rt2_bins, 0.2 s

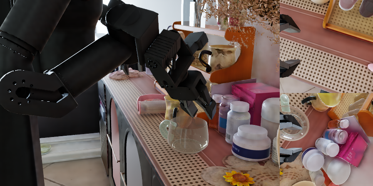R 295 -233 110, 56 22 -80, 55 -82 16, 47. L 244 455 78, 11 -2 -99, -93 -36 -10, 68. Camera 1 -900 363, 19 94 -27, 98 -20 -1

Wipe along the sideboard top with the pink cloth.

0 128 124 127 128 128 122 144 128 152 128 128 132 137 83
